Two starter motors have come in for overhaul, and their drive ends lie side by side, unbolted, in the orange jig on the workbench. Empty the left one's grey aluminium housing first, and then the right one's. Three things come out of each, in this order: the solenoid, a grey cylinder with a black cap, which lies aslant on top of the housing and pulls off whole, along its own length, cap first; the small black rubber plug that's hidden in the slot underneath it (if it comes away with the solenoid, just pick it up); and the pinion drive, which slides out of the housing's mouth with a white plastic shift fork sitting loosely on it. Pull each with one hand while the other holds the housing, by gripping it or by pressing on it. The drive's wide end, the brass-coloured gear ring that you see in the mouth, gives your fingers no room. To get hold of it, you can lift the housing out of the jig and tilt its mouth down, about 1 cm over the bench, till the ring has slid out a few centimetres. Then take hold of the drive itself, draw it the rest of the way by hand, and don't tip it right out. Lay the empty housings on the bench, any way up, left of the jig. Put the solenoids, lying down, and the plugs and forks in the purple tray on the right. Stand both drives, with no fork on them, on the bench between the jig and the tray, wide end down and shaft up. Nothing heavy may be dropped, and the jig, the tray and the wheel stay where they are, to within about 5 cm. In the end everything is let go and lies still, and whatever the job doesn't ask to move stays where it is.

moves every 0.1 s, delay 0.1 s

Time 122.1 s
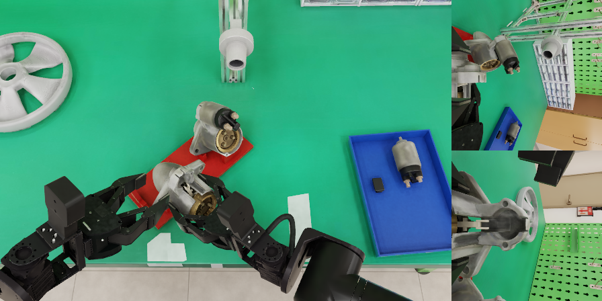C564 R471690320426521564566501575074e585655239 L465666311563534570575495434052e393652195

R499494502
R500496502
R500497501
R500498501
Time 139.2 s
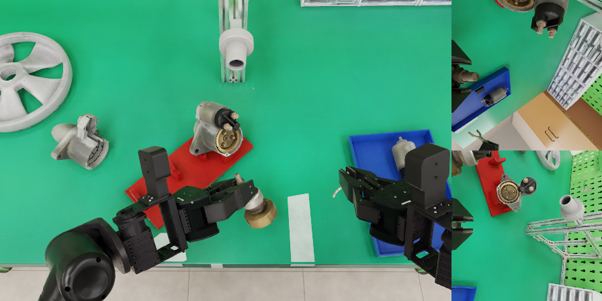C564 R547670320458555572589512543008e627612220 L506681319574534558565440453028e420665217

R538525549485512492492 L553509516523506518490
R535528553485512492492e470533548 L550509523521506516490
R532531554484512492492e461529556 L542512534518505514490
R529532554484512493492 L537513542516504512490e525484548
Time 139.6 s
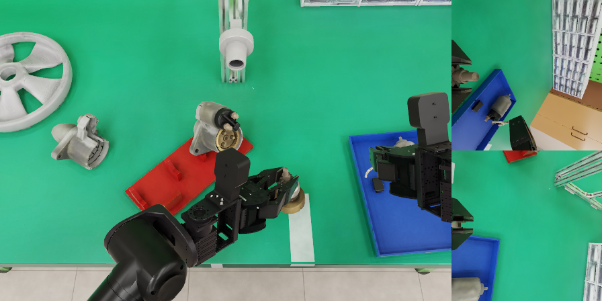C564 R565684337480577561597506525008e618621235 L526687327569536563572476434028e428664229

R523533546487510494492 L530517544513503511490e525481546
R518535537490508496492 L525520542512503510490
R508540520494504498492 L515523526508502506490
R502543509497502499492 L506526511504501503490
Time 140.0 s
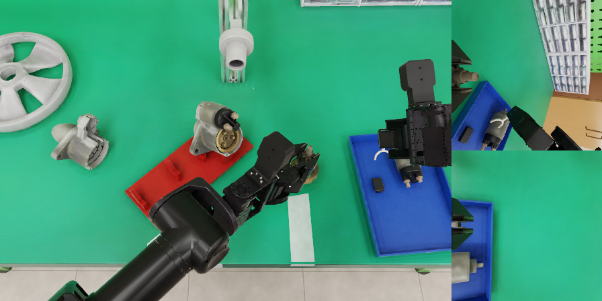C564 R575699354494587549599501511008e603626254 L537694343567535566571497430028e439659244

R499536501 L501522502e503495508
R499528497 L500514500e498495508
R499515498499500500514 L499503502502501500529
R499508498499500500514 L497501502502500500529
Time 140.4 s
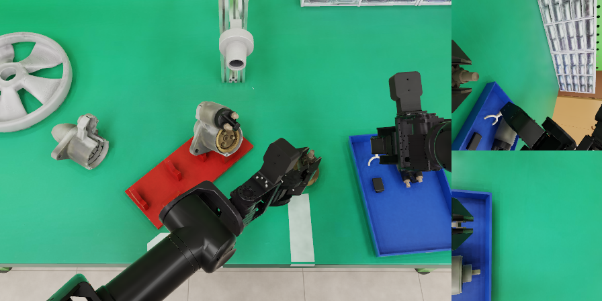C564 R575711355495588547599500510009e597629257 L539702344567535566571499429029e442657247

R498503499500500500511 L498500501502500500524
R499501499 L497504499500500501508e495498503
L497504498e495498503
L496504499
